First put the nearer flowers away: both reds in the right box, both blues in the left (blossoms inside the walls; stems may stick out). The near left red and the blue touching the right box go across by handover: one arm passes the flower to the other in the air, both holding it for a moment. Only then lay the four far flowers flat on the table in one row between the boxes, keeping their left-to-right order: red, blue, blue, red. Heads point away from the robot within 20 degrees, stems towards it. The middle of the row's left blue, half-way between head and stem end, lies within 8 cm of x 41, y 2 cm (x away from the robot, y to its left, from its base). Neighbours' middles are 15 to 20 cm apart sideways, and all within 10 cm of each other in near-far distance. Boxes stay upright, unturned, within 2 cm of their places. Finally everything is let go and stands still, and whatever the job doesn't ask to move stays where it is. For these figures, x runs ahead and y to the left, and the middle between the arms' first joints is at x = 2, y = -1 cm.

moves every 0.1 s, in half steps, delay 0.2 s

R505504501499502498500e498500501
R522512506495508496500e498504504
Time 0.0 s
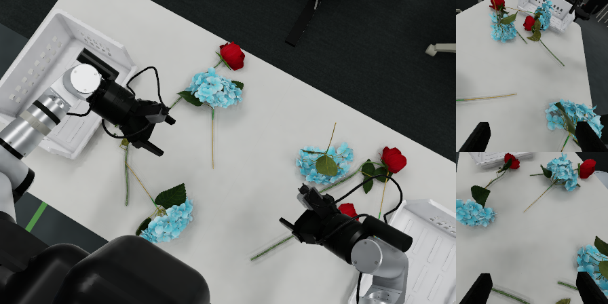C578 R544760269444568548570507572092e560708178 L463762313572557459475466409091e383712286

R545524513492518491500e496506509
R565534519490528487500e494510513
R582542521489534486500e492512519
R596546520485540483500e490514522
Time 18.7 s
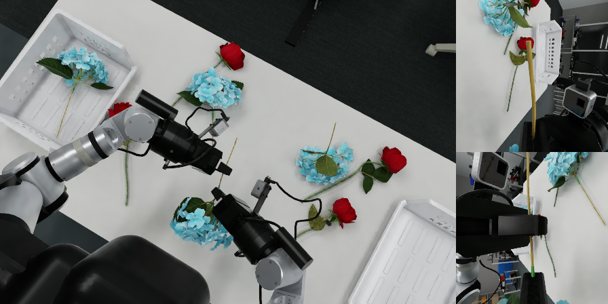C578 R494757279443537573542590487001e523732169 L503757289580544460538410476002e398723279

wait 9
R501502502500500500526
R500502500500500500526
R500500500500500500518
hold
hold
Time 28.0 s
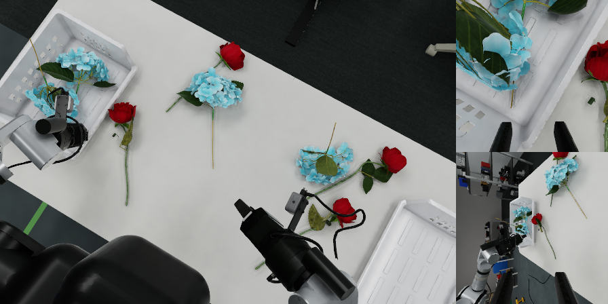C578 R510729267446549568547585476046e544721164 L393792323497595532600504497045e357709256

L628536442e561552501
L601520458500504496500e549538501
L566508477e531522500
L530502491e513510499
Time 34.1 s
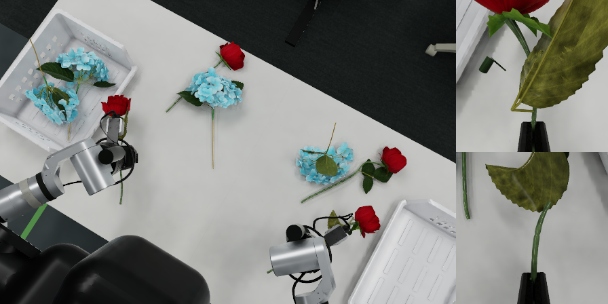C578 R557793243525597506551492414004e549720177 L424795309501596530600500497004e369721258

hold
R509502499e502500499
R534502503e503498501
R570502505501504497497e505498504
R600502501500508496497e505496509
R621502493500510496497e507496512
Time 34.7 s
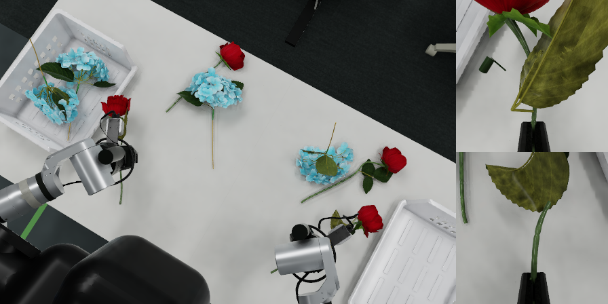C578 R564794243526596506551491414004e549720177 L424794309501596530600500497004e369721258

R634500483501512497497e508494514
R638500469500512500497e508494514
R629502455502514503497e508494514
R616508445504516507497e509492511
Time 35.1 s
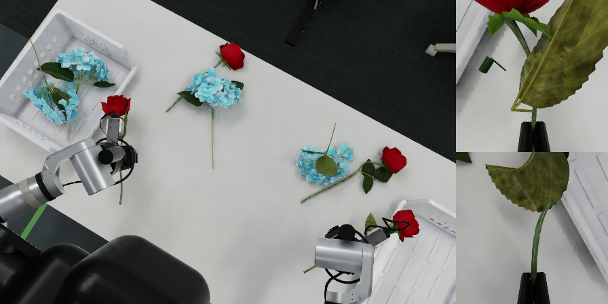C578 R586794241528596504546490412004e550719179 L424794309501596530600500497004e369721258

R599512439506516506497e509492511
R579516437507514508497e508494509
R557520440508512509497e505496509
R539520449507510508497e504496507
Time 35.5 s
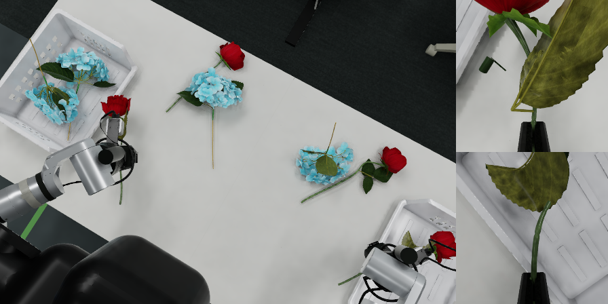C578 R609796229524597504539494408004e552718181 L424794309501596530600500497004e369721258

R522516463506508506497e502498503
R511510479505504504497e501498502
R505504492e500500500
hold
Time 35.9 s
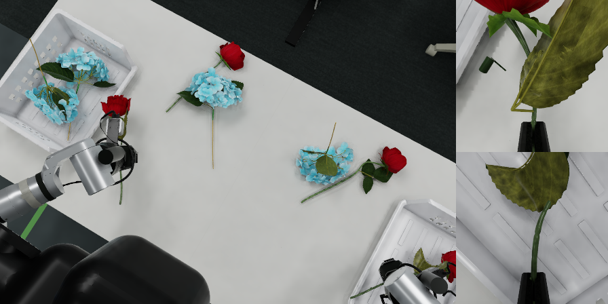C578 R616800220520598506534499406004e553717182 L424794309501596530600500497004e369721258

hold
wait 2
R502510499
R500524500
R498526501
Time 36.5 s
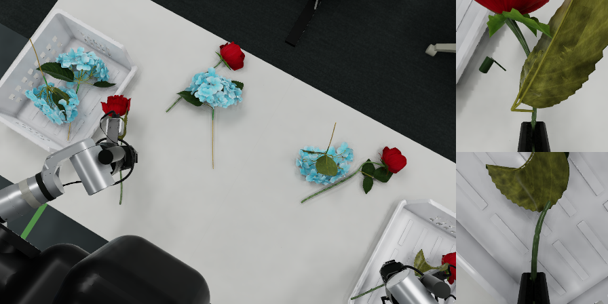C578 R616800219519598507534500406004e553717183 L424794309501596530600500497004e369721258

R498520501
R501514502
R500508500499500498523
R500502500499500498523
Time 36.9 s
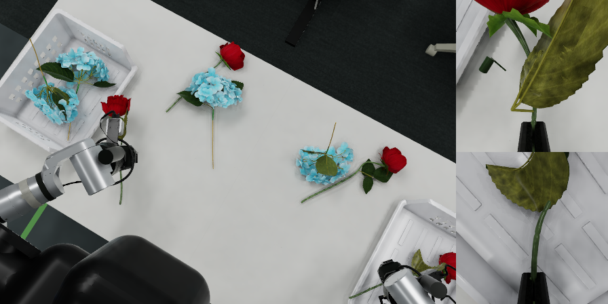C578 R616805219519598507533501406004e553717186 L424794309501596530600500497004e369721258

R500502500500500500517
R498502497
hold
hold
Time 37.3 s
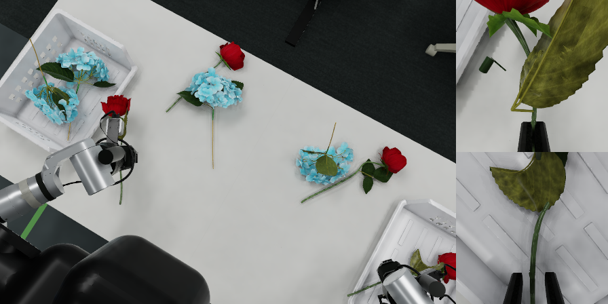C578 R616805220520598507533500406026e553717186 L424794309501596530600500497004e369721258

R498502497
R498486497498500501505
R496472498498500501505
R499448498499500498519
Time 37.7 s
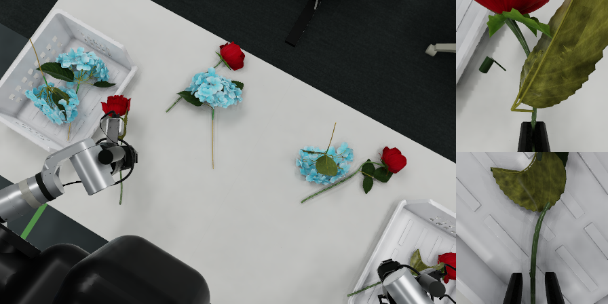C578 R616805220520598507533500406026e553717185 L424794309501596530600500497004e369721258

R497432495501500497517
R480412502510492508510
R460400510518486519500
R457392514521484523500
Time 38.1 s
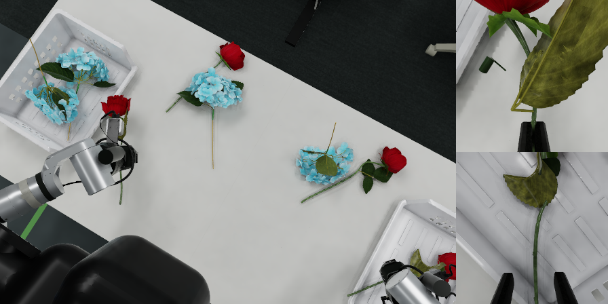C578 R612791221515598510535504406046e552717178 L424794309501596530600500497004e369721258

R457394514521484523500
R479436508512490512500
R500480500
hold
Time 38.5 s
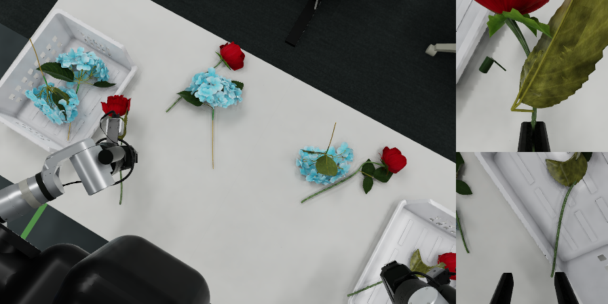C578 R604773224500597524542522412046e554714171 L424794309501596530600500497004e369721258

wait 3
L538498486496506489497e506506499
L636486451489516458497e522518494
L748448408481528421497e543532486
L804388374477534395497e557540482
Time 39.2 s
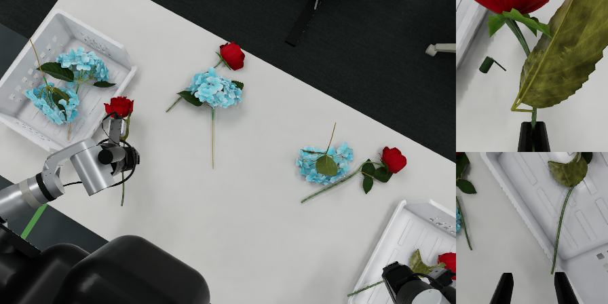C578 R604773223500597523542521412046e554714171 L431794307509596527600493494004e370722257

L686414421486520434497e538524489
L659388426488516437497e538522489
L670352415484516426497e544524488
L640360426488512437497e542522489
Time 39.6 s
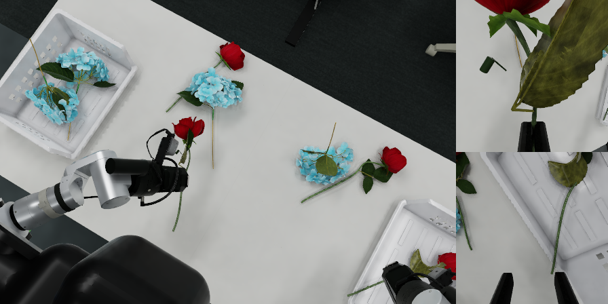C578 R604773223500597523542521412046e554714171 L476778288562578509578440482004e378727255

L554440473496504474497e519510496
L513486495499502494497
L504498500
hold
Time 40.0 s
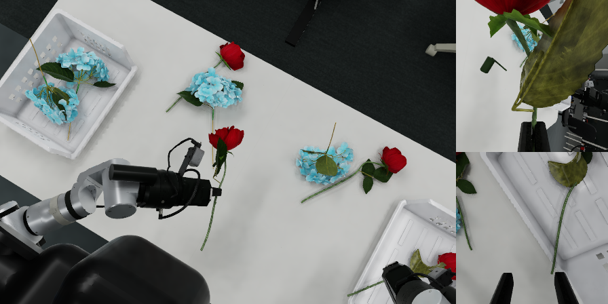C578 R604773223500597523542521412046e554714171 L497758277584554499553417483004e384730253

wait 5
R485504509504498502500e495504499
R442516535510488513500e485516502
R382528568520476525500e472528507
R323530594527464537500e460540510
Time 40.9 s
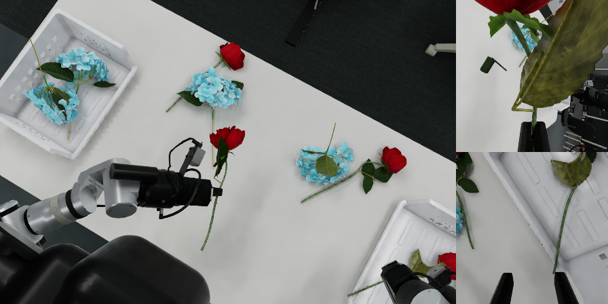C578 R602773225497597525544524413046e553715171 L497758277584554499553417483004e384730253

R281518605535456547500e448546515
R252494604541454553500e439550518
R241464592544454555500e433548517
R245436576546456557500e431544518
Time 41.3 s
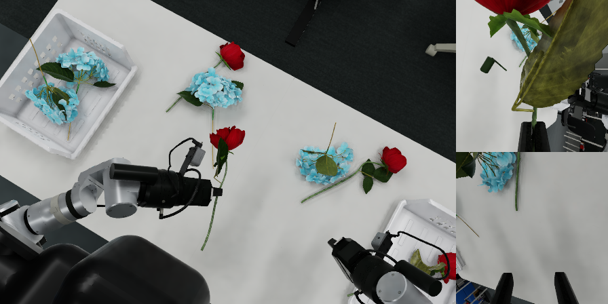C578 R565776245463584540553555435046e545722173 L497758277584554499553417483004e384730253

R271416553543460553500e436536517
R312410533539468546500e441528514
R361422518529476536500e453520512
R418450507518486522500e470512509
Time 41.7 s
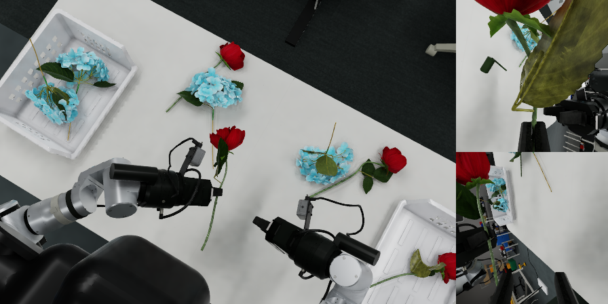C578 R517762259424548544540588474046e533730176 L497758277584554499553417483004e384730253

R467478503508494509500e488506503
R493496500
hold
hold
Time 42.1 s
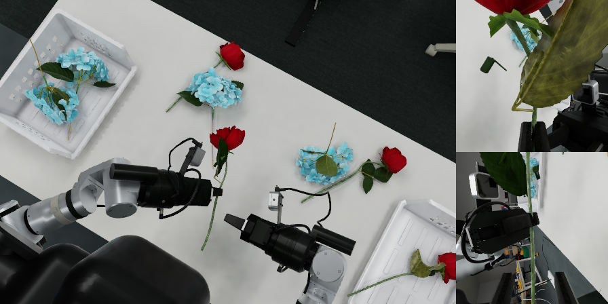C578 R502754260415532542529595487046e528732178 L497758277584554499553417483004e384730253

hold
R489502504500500500495
R478506511500500500495
R473508514
R473508514e504498495
R484504508e512496493
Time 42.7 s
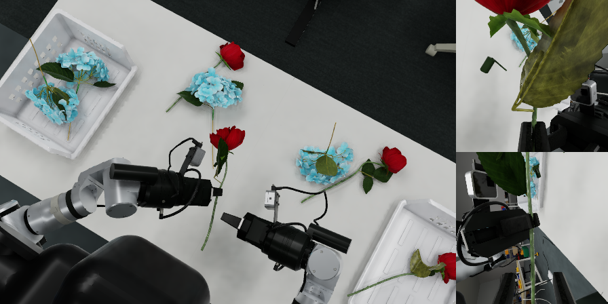C578 R499755262415532541529595487042e527732178 L497758277584554499553417483004e384730253

R486508504501500497493
R481508511502502499493
R472508512
R473508514
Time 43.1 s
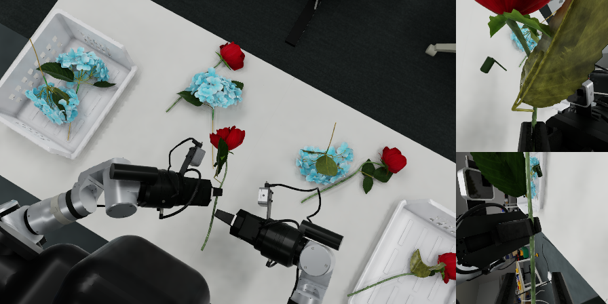C578 R495756264415532542529595488036e527732178 L497758277584554499553417483004e384730253

R484506508e504498500
R488506507500500500493e511496498
R488508507499500498493
R491504505500500500468
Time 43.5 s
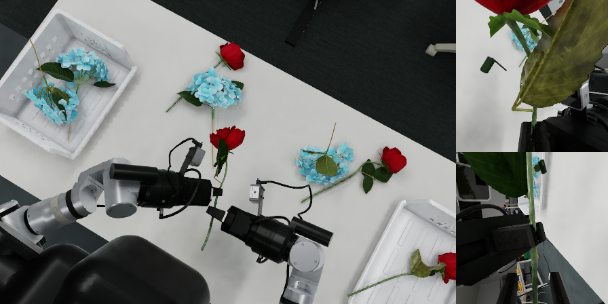C578 R491757266415531542529595488034e525733179 L497758277584554499553417483004e384730253

R497500502500500500471
R501498502500500500484
R501500502
hold
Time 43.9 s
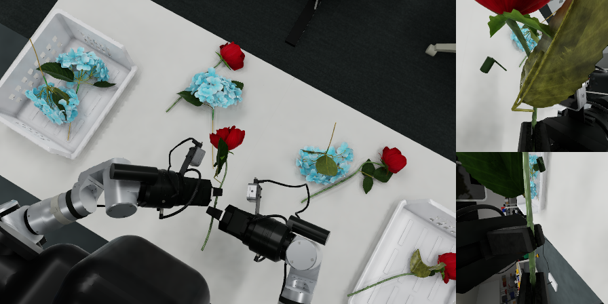C578 R490758266415531542529595487004e526733179 L497758277584554499553417482004e384730253

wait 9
L500500500500500500523
L500500500500500500523
L500500500500500500516
hold
hold
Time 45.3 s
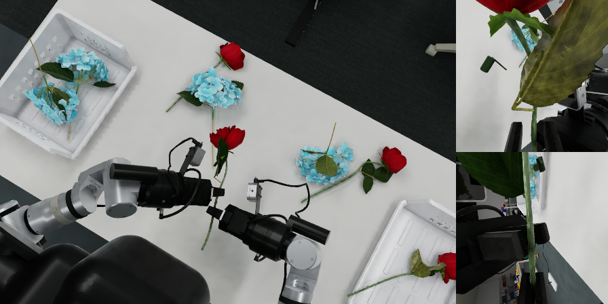C578 R490758266415531542529595487004e526733179 L497758277584554499553417482024e384730253

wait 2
R510490494 L488490500
R522482489 L477478500
R538468482 L460466503501500502511
R549460477 L448456503501500502511
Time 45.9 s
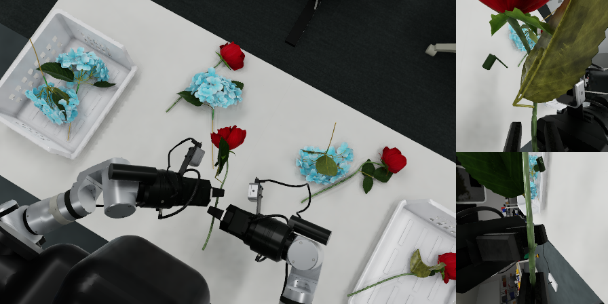C578 R491757266415531542529595488004e527732179 L496756277584554499553417482025e383729253

R556458473 L444452503500498500516
R556460473 L443454502501498502511
R568448469492504486497 L464448503501500502505
R581434463482508474497 L486440504
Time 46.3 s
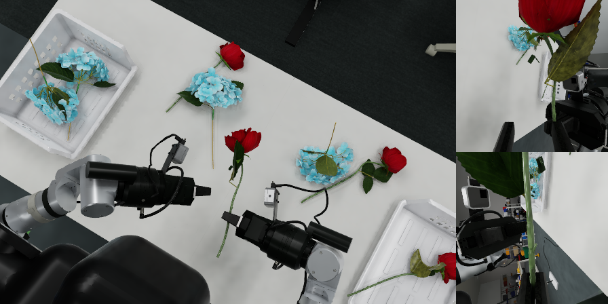C578 R501748262415531542528595488004e533730176 L487746277585553499552417483043e375726254

R586428460481508467497 L508434521
R586428460481508467497 L519432535
R551456476490504480497e559450481 L515456528
R518486491498500492497e529472490 L507482512
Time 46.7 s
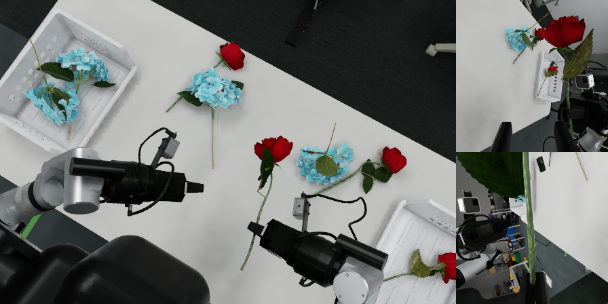C578 R518733254425552542543585472004e545722171 L485733279584554499553417484045e374723260

R500504496
hold
hold
hold
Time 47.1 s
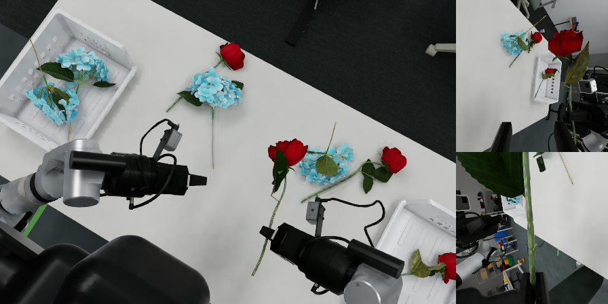C578 R521731253427555542546584471004e551717169 L486731281584554499553417482045e376723264

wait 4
R511510503499502498497e502498499
R542536512495510491497e505494501
R587572520489520478497e511490503
R627604517483526471497e516486504
R659626501476528463497e520480507
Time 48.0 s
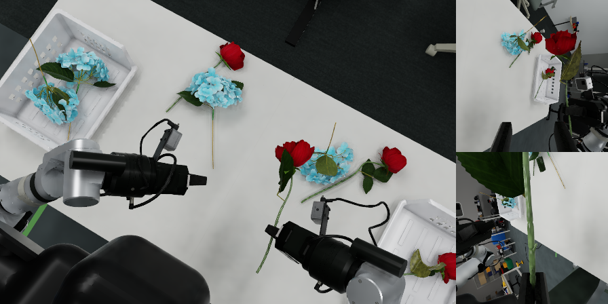C578 R529739255434561544550579464004e552716170 L486731281584554499553417482045e376723264

R684640472469530456497e523478507
R698638438464528452497e524476505
R703628402459522450497e524474505
R694606377457516451497e522474506
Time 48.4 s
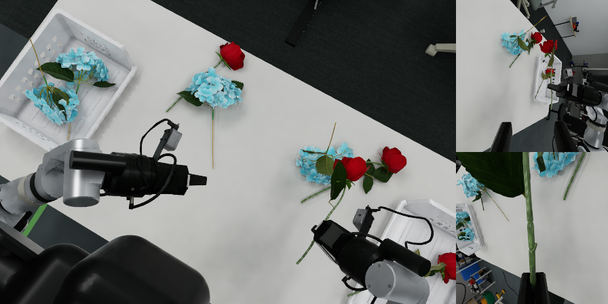C578 R561764252461583541559556442004e555713171 L486731281584554499553417482045e376723264

R671578365458512457497e519476505
R640552368461510465497e516480504
R605528391468506475497e512484504
R560512434482502485497e507490503
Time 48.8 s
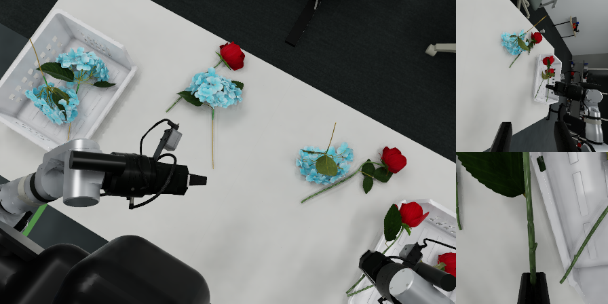C578 R601785223498599512564510424004e559708171 L486731281584554499553417482045e376723264

R525502476494500494497e504496502
R505500497
hold
hold
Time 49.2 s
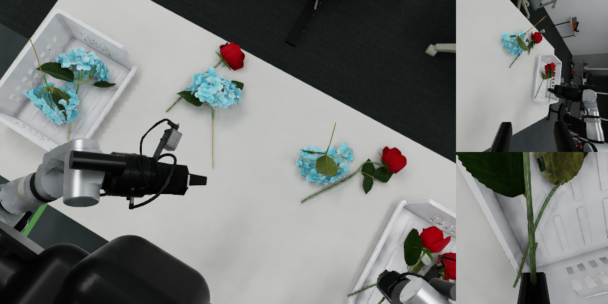C578 R608787215504600504564501423004e560706172 L486731281584554499553417482045e376723264

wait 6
R500512500
R500524500
R497532499
R497532499
R497530499
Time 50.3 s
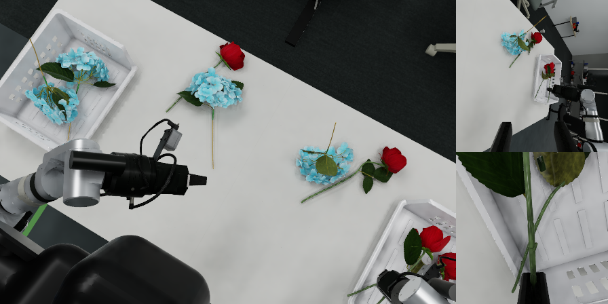C578 R609790215504600504564500423004e560707173 L486731281584554499553417482045e376723264

R497524499
R497518499
R498510501498500501523
R496506498498500501523
